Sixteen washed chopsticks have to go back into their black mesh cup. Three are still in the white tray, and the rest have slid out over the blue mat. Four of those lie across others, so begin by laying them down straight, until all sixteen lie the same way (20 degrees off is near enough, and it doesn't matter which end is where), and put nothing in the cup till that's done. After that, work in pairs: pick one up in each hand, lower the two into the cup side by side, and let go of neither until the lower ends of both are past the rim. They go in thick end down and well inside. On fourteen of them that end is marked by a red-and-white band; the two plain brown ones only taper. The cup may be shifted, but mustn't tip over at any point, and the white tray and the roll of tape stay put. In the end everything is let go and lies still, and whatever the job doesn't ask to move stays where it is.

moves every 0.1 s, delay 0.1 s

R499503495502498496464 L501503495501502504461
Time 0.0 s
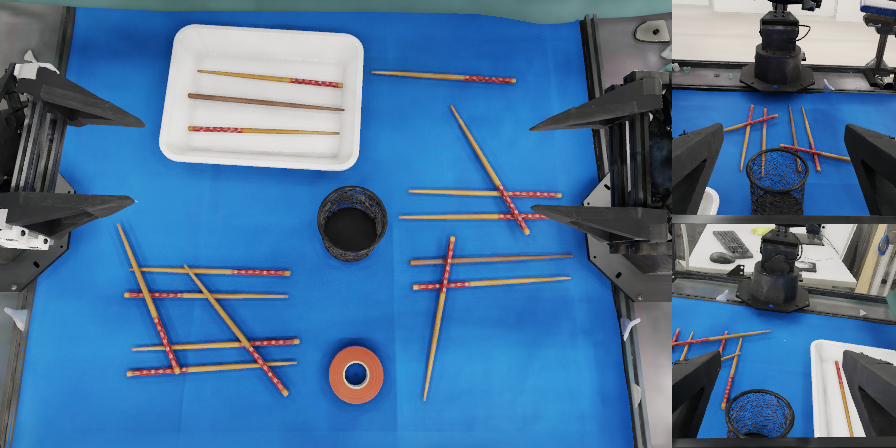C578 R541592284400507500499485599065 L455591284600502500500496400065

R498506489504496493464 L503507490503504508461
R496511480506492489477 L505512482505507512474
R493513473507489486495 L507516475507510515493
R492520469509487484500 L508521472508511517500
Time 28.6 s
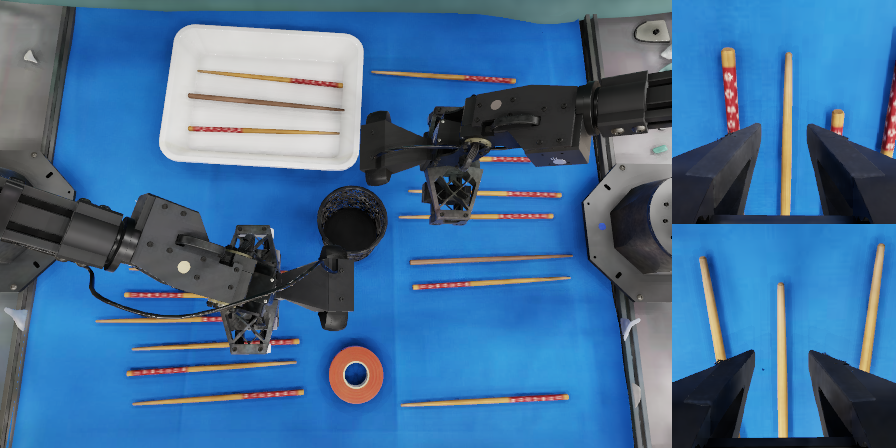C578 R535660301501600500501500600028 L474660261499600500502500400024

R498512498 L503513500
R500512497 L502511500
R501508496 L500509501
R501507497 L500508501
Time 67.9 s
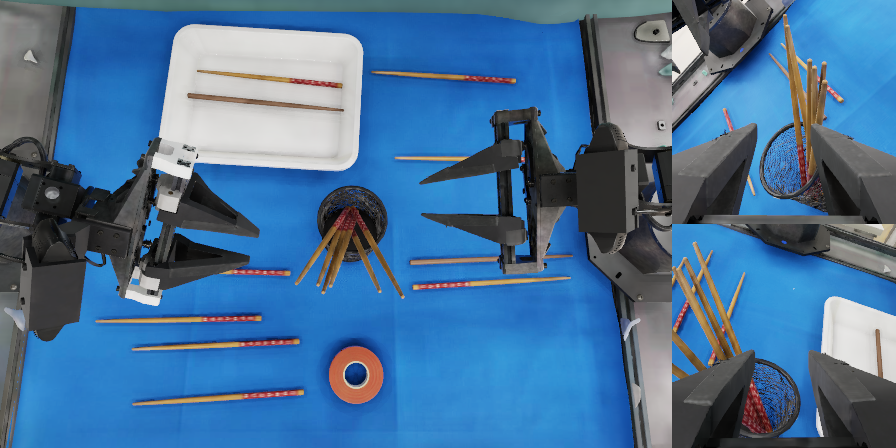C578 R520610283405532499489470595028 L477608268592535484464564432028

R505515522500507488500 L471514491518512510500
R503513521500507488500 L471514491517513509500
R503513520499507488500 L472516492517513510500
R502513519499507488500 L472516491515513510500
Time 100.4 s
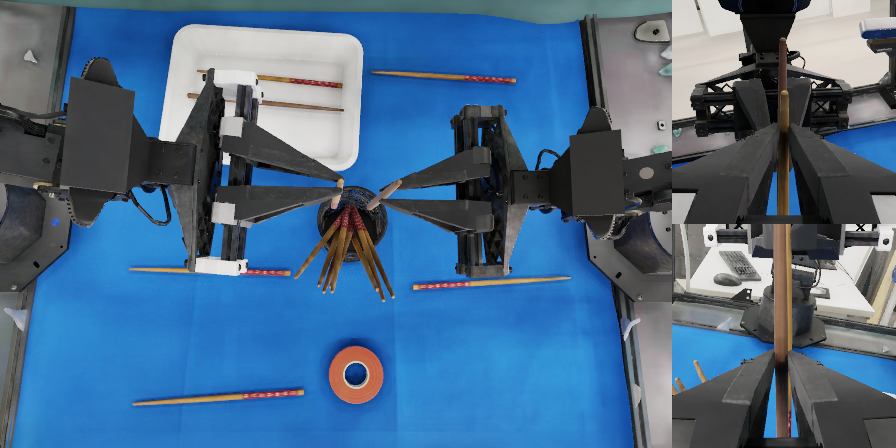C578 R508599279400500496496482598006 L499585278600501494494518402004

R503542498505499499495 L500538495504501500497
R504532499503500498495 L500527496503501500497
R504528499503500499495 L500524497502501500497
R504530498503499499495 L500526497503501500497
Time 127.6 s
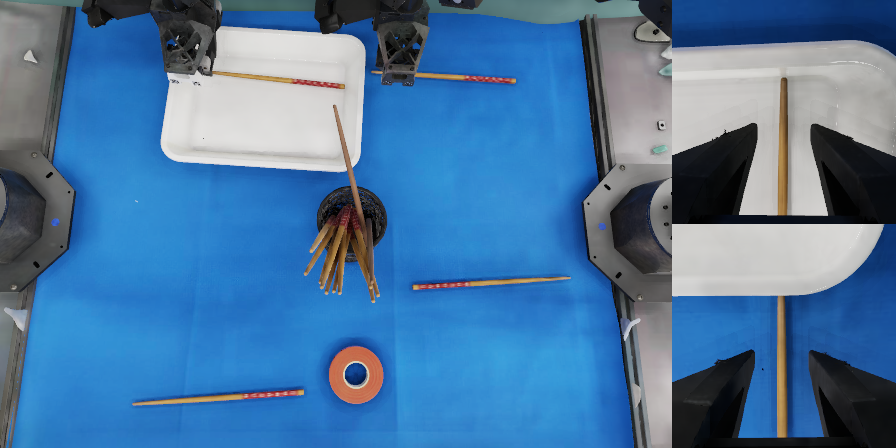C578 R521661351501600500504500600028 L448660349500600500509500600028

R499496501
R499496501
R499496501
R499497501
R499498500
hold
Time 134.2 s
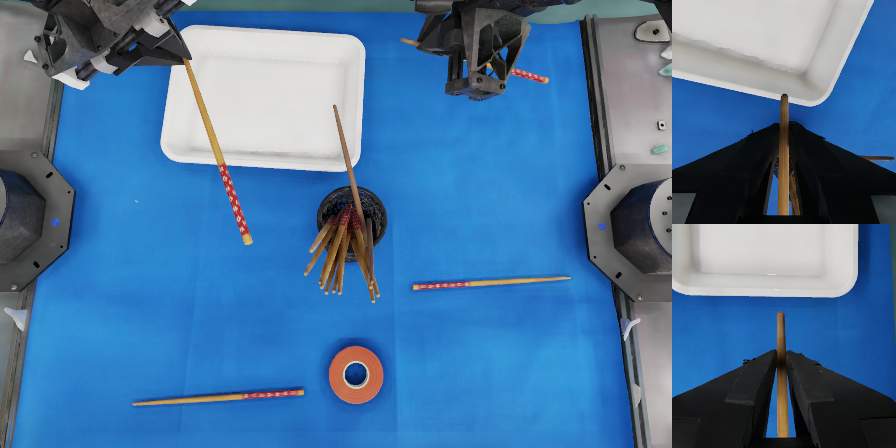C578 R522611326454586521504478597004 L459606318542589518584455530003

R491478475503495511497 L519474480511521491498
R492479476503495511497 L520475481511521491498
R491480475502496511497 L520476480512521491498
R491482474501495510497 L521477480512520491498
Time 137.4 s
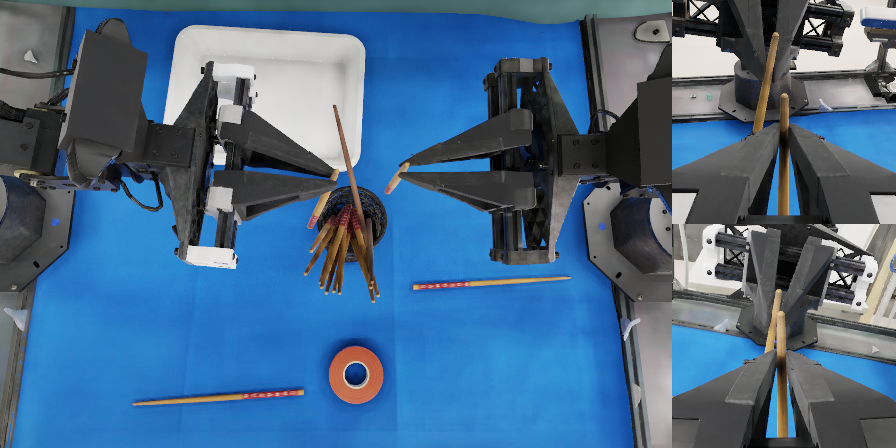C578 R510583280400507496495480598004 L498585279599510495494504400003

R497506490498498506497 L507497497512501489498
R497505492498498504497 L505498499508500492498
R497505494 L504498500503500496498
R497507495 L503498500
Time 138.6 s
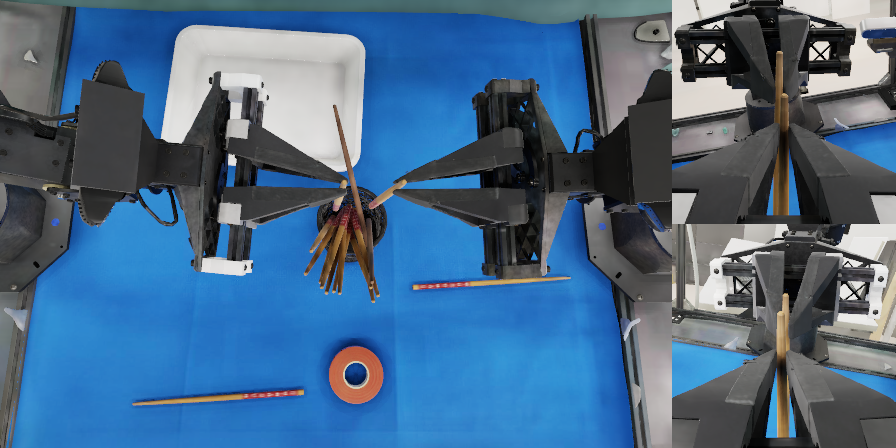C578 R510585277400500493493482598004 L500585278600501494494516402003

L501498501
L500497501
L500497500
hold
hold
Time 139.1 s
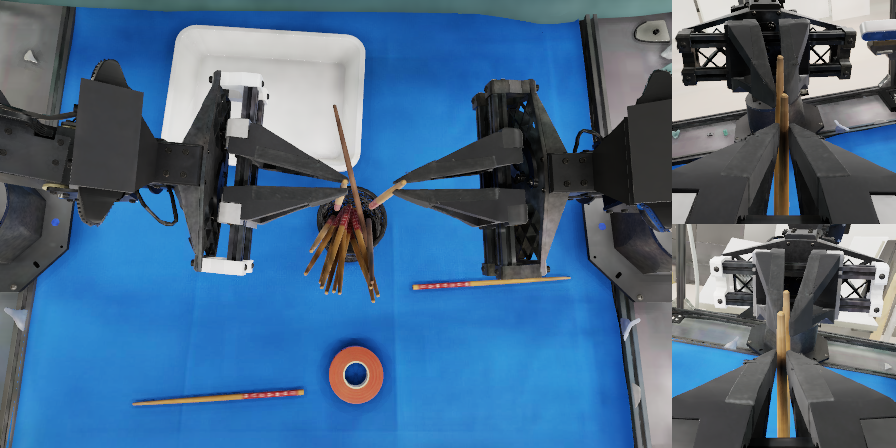C578 R510585277400500493493482598004 L500585278600500494494517402003

R500510499 L500509500501500500498
R500518499501500500497 L500518500
R500531498503500499497 L500530501503500500498
R501537499503499499497 L499541501504500502498
R501536499503499499497 L499542501503500502498
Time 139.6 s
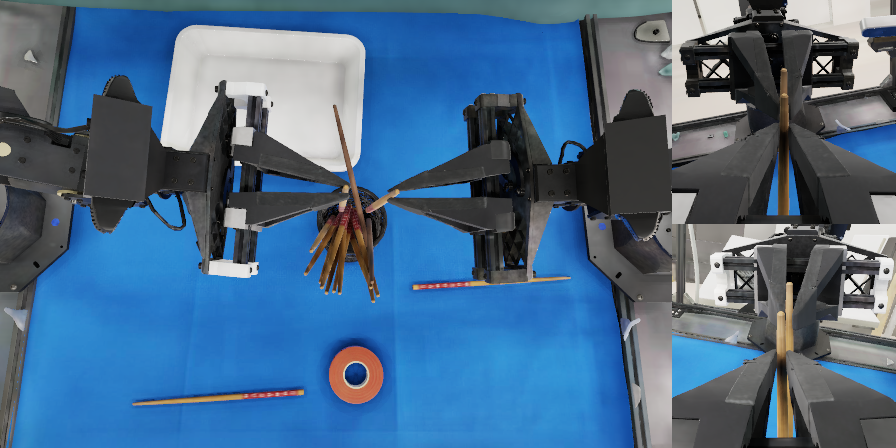C578 R509591277400500493493481598004 L501589278600499494494518402003

R502534499503499499497 L499539502503499502498
R502526501 L498532502503499502498
R502520501502500500497 L498525503
R502513501 L497518501
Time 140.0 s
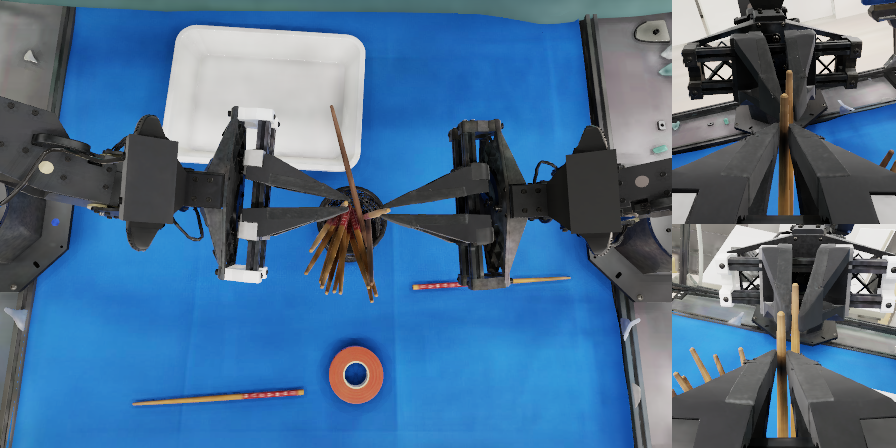C578 R509601276400501492492479598004 L501599278600499494494522403003

R502510501 L497515502
R502506500 L497510501
R503505501 L497510501
R503503500501500499516 L497509502500500502517
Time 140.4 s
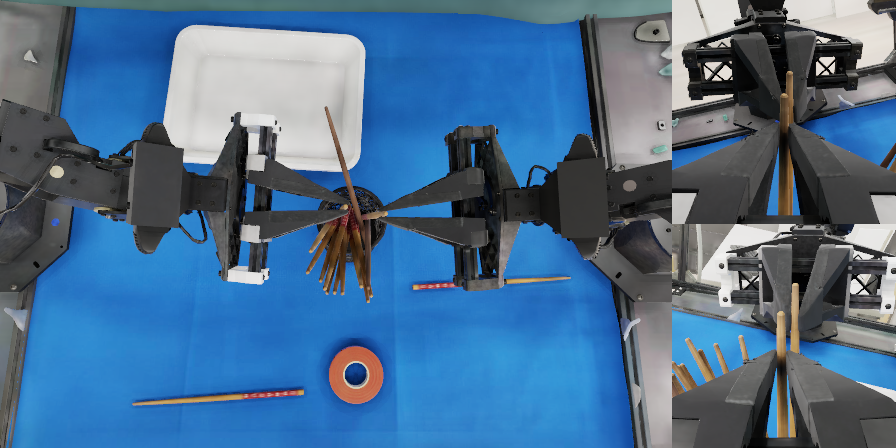C578 R509603276400501492492479597004 L501601278600499494494522403003

R503503500501500499516 L497507502501500501517
R502502501501500500512 L497508501501500502513
R502503501 L497509502
R502502500 L498506502
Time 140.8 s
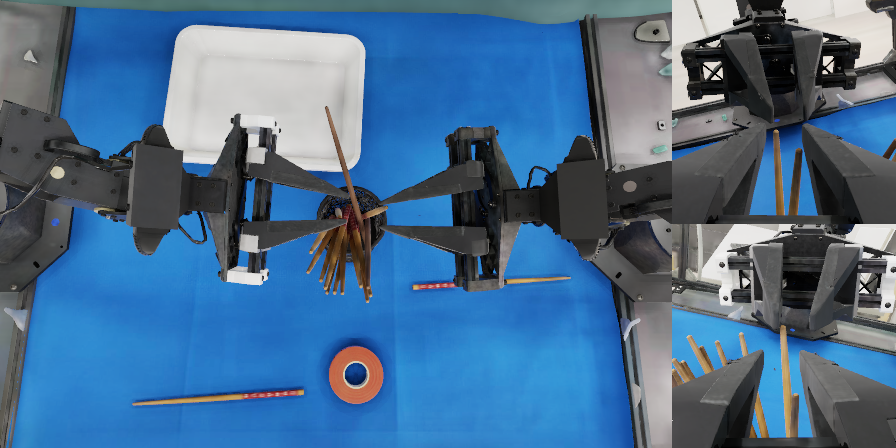C578 R509604276400501492492478597018 L501602277600499493494522403019

R501502501 L499504502
L499502501
R507493500 L492495501
R514485498 L485486500
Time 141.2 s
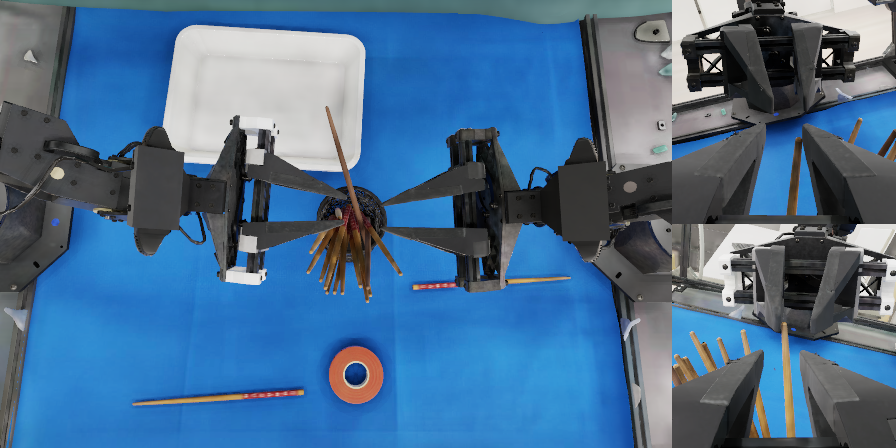C578 R510604276400501492492478597018 L500603278600501493493522403019

R515484498504500498500 L484482498503500501500
R513490498508500495500 L485485496506501503500
R516496497514498492500 L482492489510503506500
R520497496517497491500 L477495484513505508500
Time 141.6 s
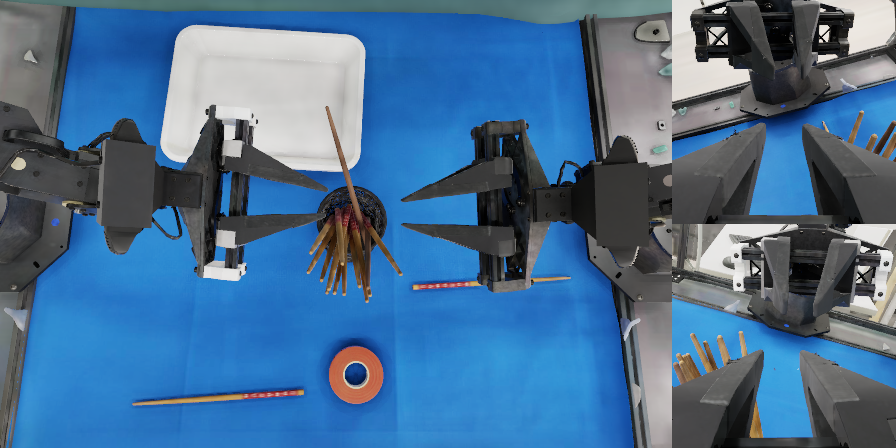C578 R514600276400505492491470595018 L495600278600505495493527404019

R523501495519496490510 L473499478514508509510
R524505494518495490510 L473503476514509509510
R524510494518494489505 L474507475514510509506
R524513495518494489500 L474509474515511508500
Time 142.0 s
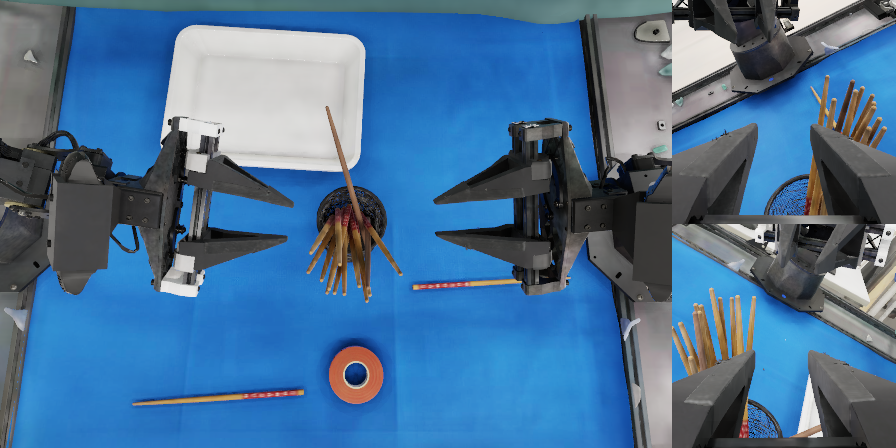C578 R522601275402518490482449584027 L487601273598518489482543411028

R523514495517493489500 L475510475515512508500
R522515494517493489500 L476510475515512508500
R521516494517492489500 L478512476515512508500
R520517494518492490500 L478512475515513508500
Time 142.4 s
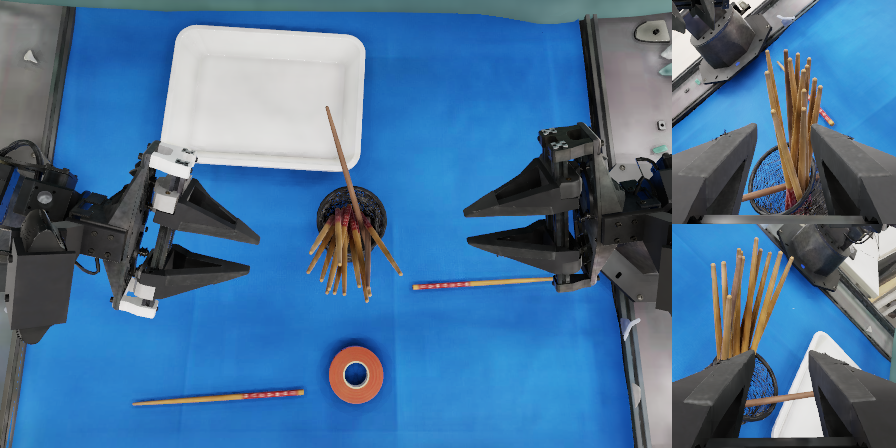C578 R531605274406532488469433568028 L478605265593531481466556424028

R520517495518491490500 L478514476515513508500
R519517495519491490500 L478515476515514508500
R518518496518490490500 L479515476515515507500
R518518496518489490500 L480515477515515507500
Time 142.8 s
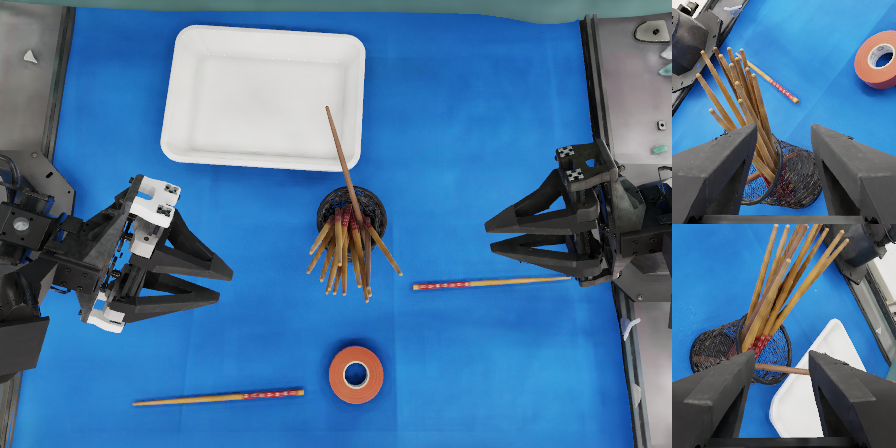C578 R538610272411544486455424546028 L471610258586544475450565443028

R517517496516489490500 L481515478514515507500
R517518495515489490500 L481515478514515507500
R516519495515488490500 L481514478513516506500
R516520496516487490500 L482512477513516505500
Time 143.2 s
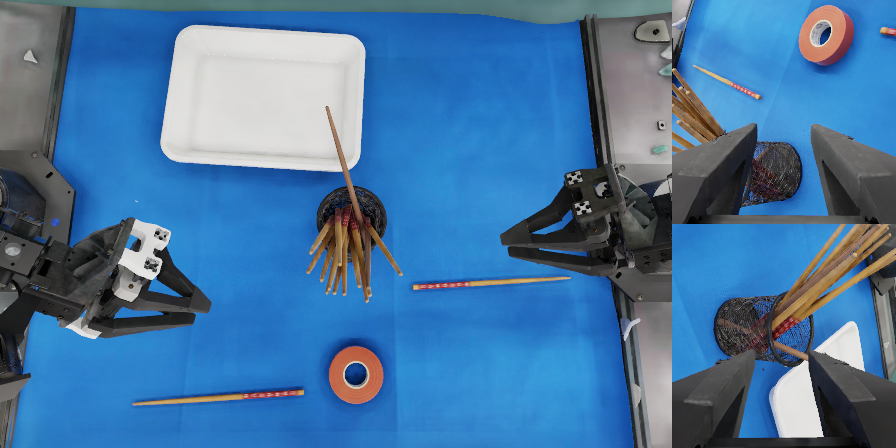C578 R544616271418556485442421520028 L464616252577557470436569467028

R516519496515486490500 L483512478513516505500
R516519496515486490500 L484513477514517505500
R515519496514486490500 L485512478514518505500
R515520495514486489500 L486512479514518505500
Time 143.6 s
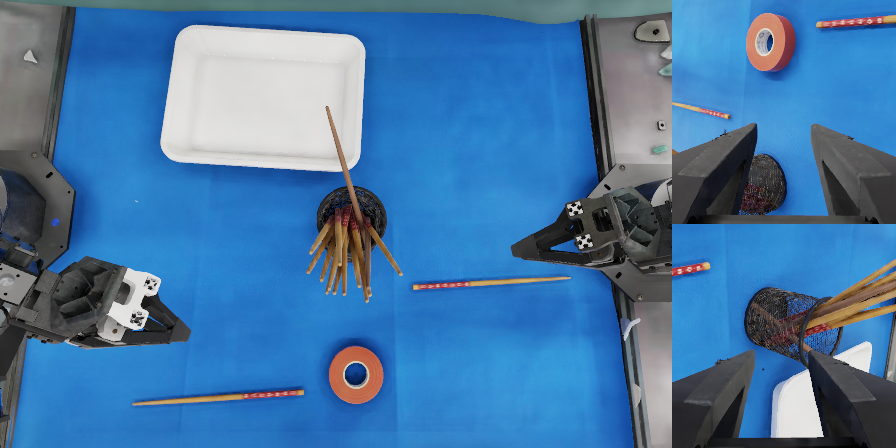C578 R549622270427566485434425493028 L458622246566567467427568493028

R515520496513486489500 L486512479513517505500
R514520496514485489500 L486511479512517505500
R513520497513484490500 L486513479512518505500
R513520496513483490500 L486512480512519504500
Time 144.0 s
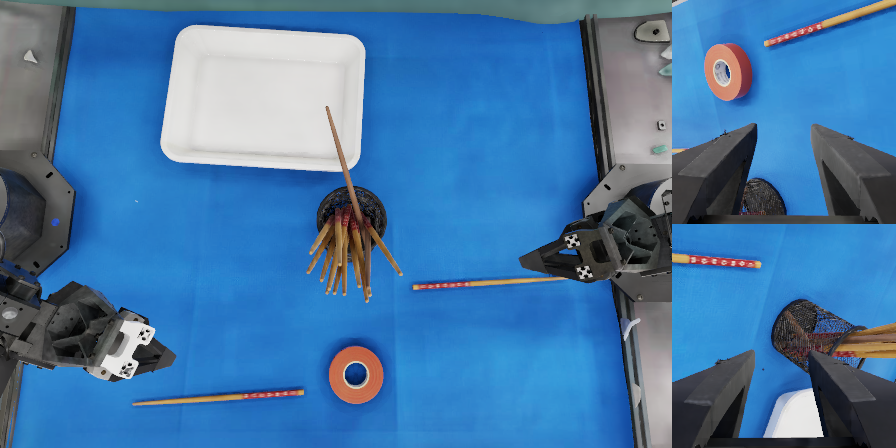C578 R554628269437576485431436467028 L452628241554577467424562520028

R513519497512484490500 L487513480512519504500
R514521497512483489500 L487513480512518505500
R513521497512483489500 L487513481512518505500
R513520497511483489500 L488512481512519504500
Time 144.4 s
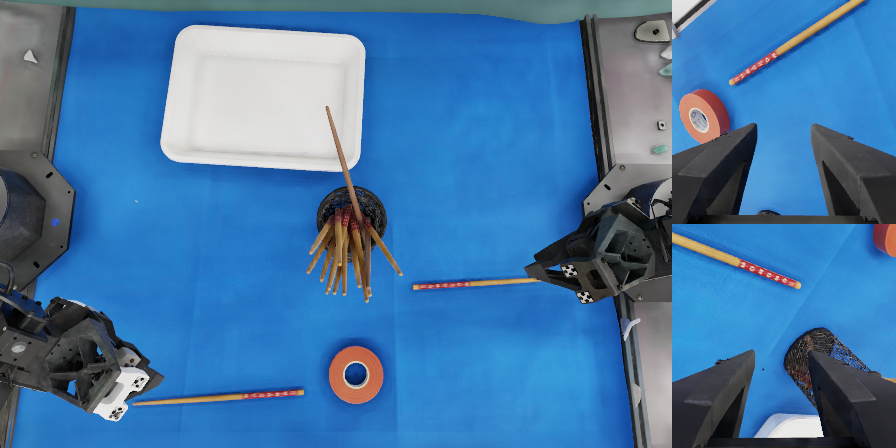C578 R558633269447584486435450443028 L448633236542585469429552546028

R512520497511482489500 L488513482512519504500
R512520498511482488500 L488514483511519504500
R511520498510482488500 L488513483511519505500
R510519497510482489500 L489514484511519505500
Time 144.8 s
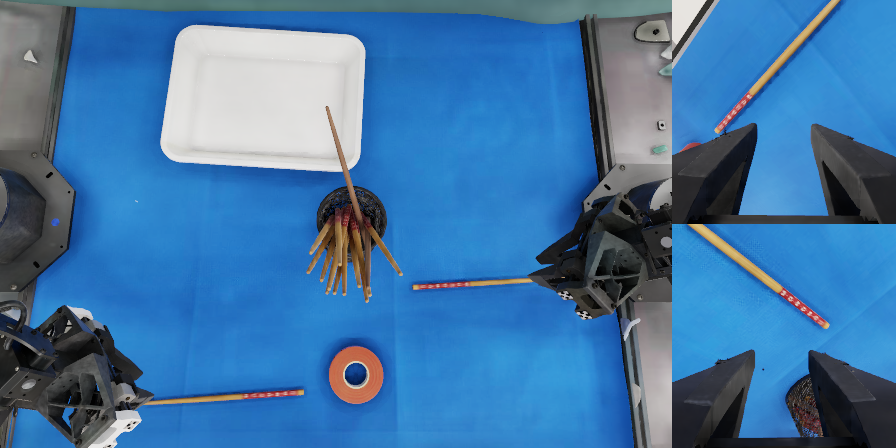C578 R562640268460591488446466423028 L444639231531592474439540569028

R508517497509482490500 L489514484510518505500
R508516497509481490500 L489514484510518505500
R506515498508481489500 L490514485510518505500
R506515498507481489500 L490515486510519506500
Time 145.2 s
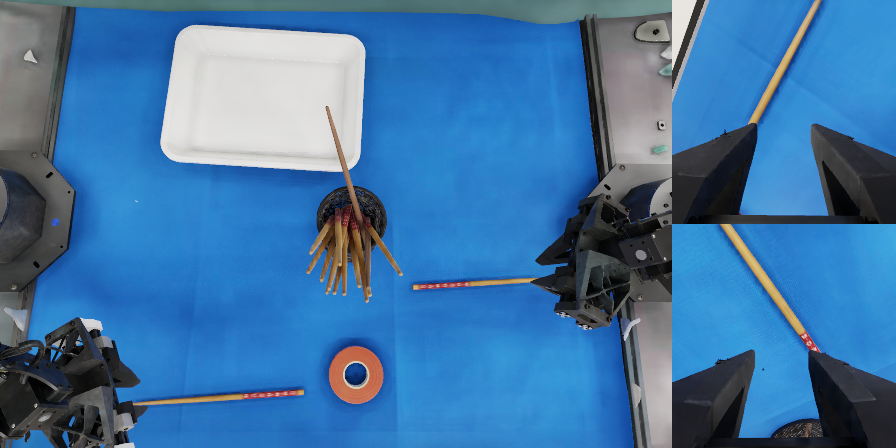C578 R565646268473596492464482409028 L440645228520596481454526585028

R505516498507481489500 L491515488510519506500
R504515498507481489500 L492516489510518506500
R503515498506481489500 L492515489509517506500
R503514499505481489500 L493516491509517506500
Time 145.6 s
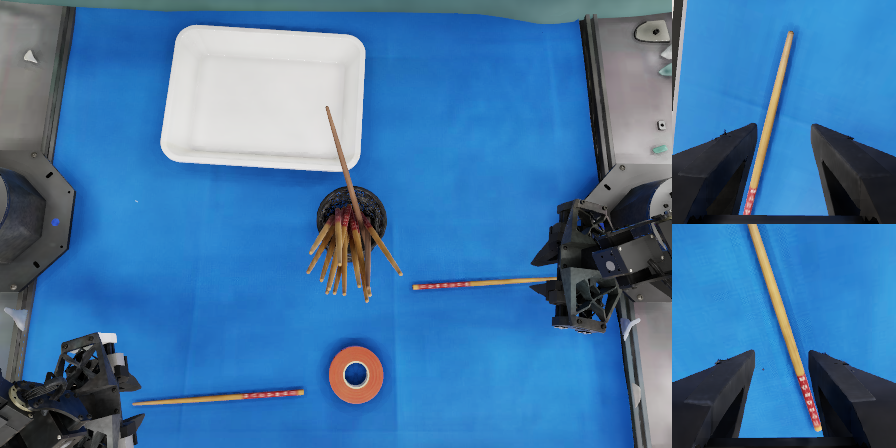C578 R567652267486599496486493401028 L438652225509599491473512596028

R502511499504483489500 L495513493508515506500
R501509500504485490500 L496510495507513506500
R501513500503492493500 L498512495504508504500
R500517500501497496500 L498515495502504502500
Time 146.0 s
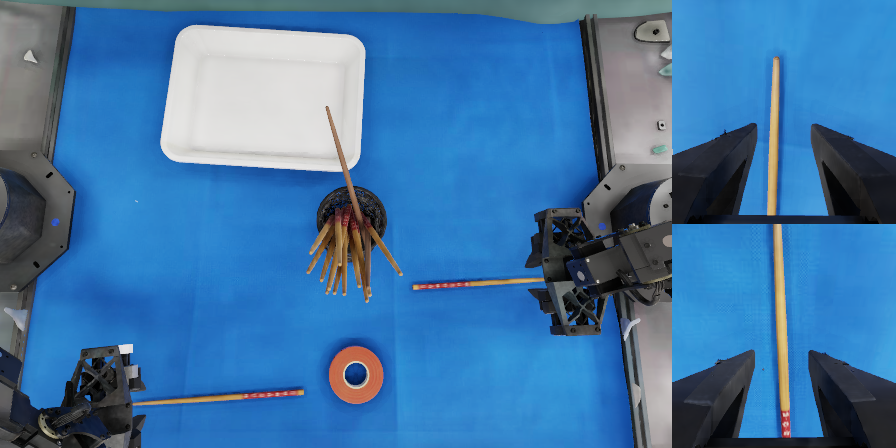C578 R567657267498600499506500400028 L437657224501600499489501599028

R500516500 L498513495
R502515501 L498511496
R504513501 L497510497
R505512502 L496509498
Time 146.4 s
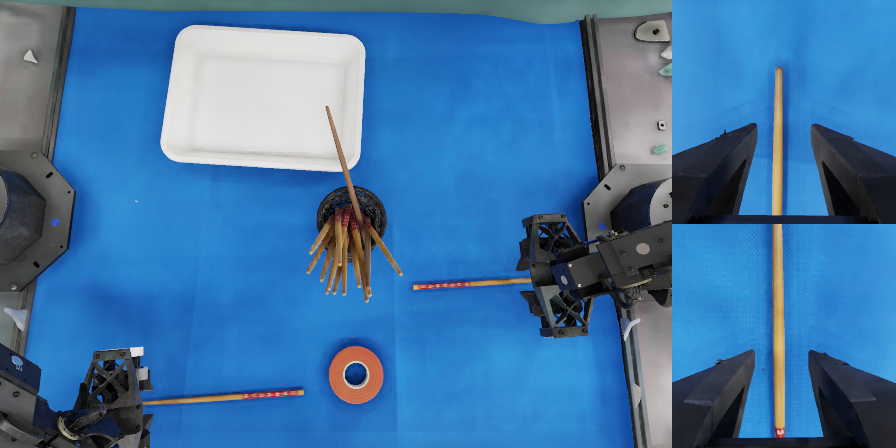C578 R566661267498600499508500400028 L437662223501600500490501600028

R504510502 L495508499
R504509502 L495507499
R505510502 L495508500
R505508503 L495505499
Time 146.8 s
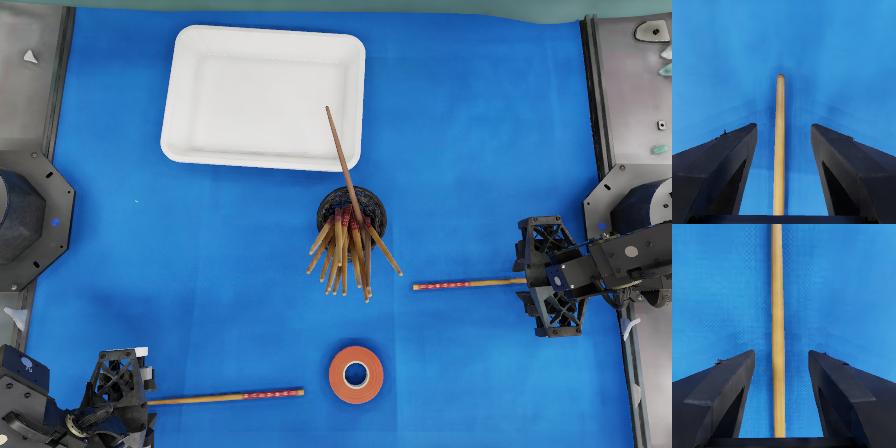C578 R566664267498600499508500400028 L437665223501600499490501600028

R504506502 L496504499
R503505503 L497504500
R504504503 L497503500
R504503503 L497501500
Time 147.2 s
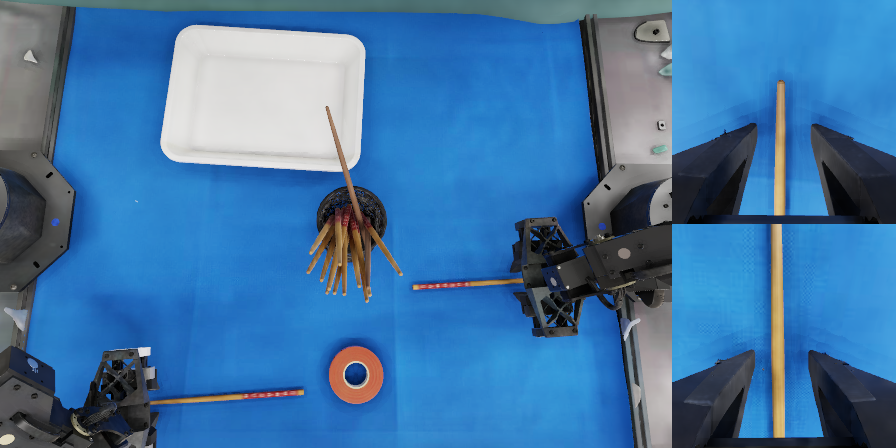C578 R566666266498600499509500400028 L437666223501600500491501600028

R504502502 L497500499
R505502502 L497499499
R504502503 L496500500
R504502502 L497499500
R504501502 L497499500
R503501502 L498499499
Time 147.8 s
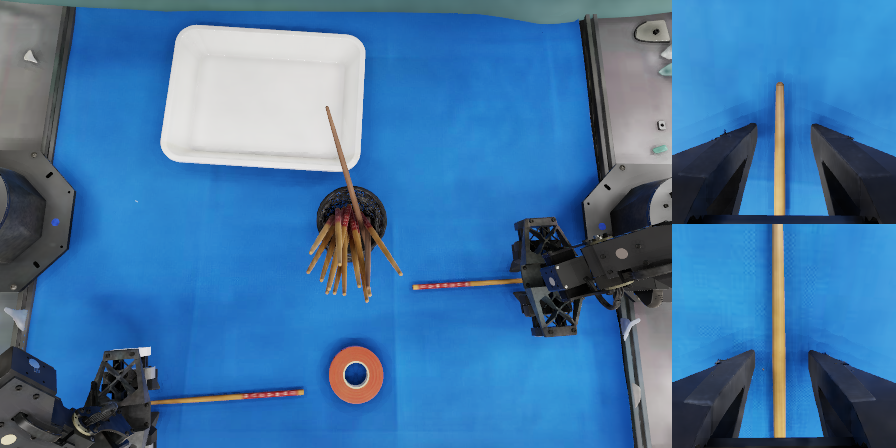C578 R566666267499600500509500400028 L437667223500600500491500600028

R502501502
hold
hold
hold
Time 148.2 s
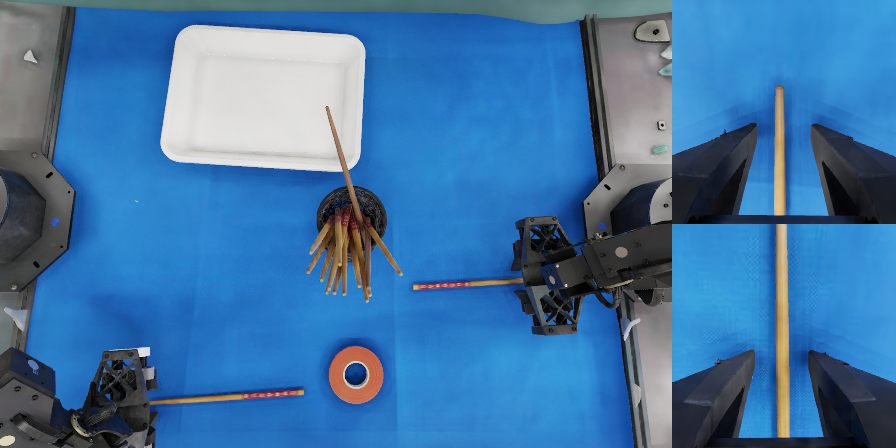C578 R567667267500600500508500400028 L437667223500600500492500600028

hold
R500499500500500500486 L500498499500500500486
R500498499500500501486 L500497499500500500486
R500499499500500501478 L501497499499499500477
R500499499500500501485 L501498499499500499484
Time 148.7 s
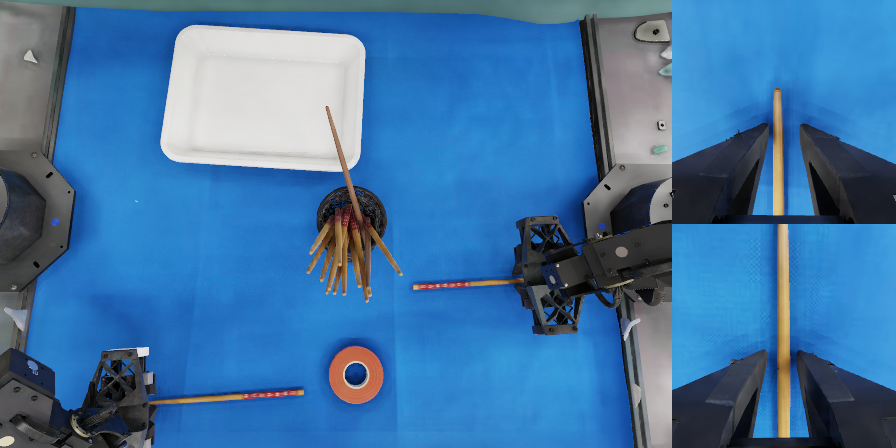C578 R567667267500600500508500400010 L436667223499600501492499600010

R499499499500500500495 L502497498
R498499499500500501495 L502498499
R498499499500500501495 L501497499
R498499499 L501498499
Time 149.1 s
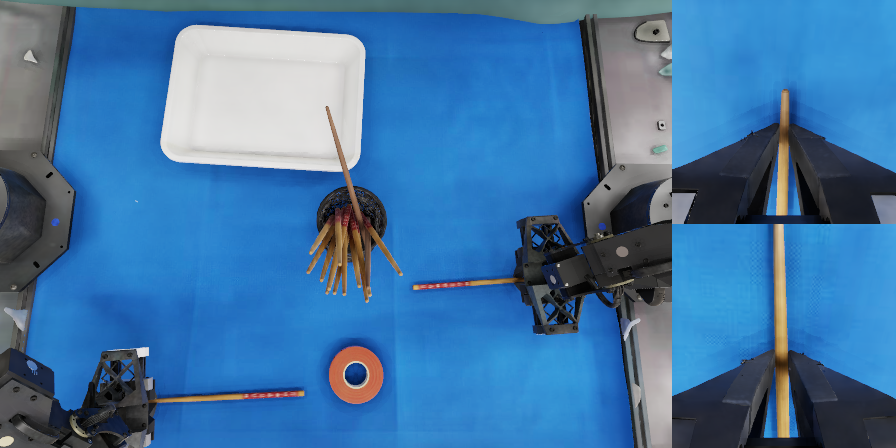C578 R567667268500600500508500400005 L437666223500600500492500600004

R498493499 L499493500
R498488499 L497487501
R497479499499504502495 L494473502498497499497
R494471499498508505495 L495463503496494497497
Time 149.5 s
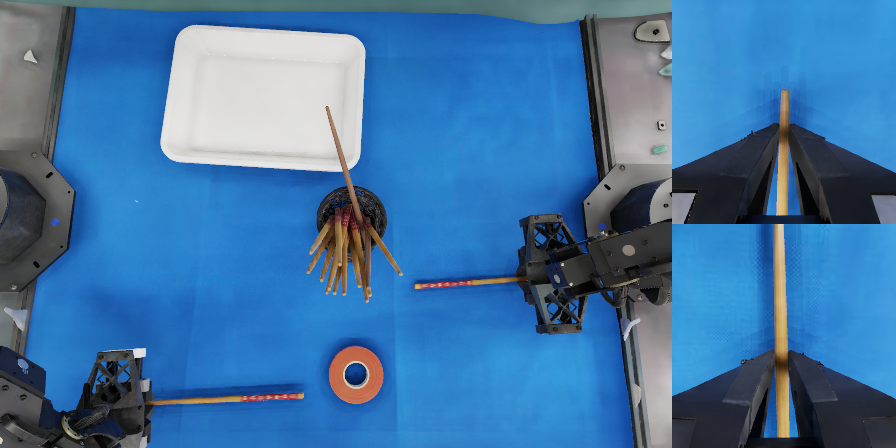C578 R568664268500600500507500400005 L436663223501600499492501600004

R491466500497514508495 L497456506493488495497
R489464501496518510495 L499455508492484495497
R487463502496520510495 L504456511492482495497
R485464503495521510495 L508457513492481495497
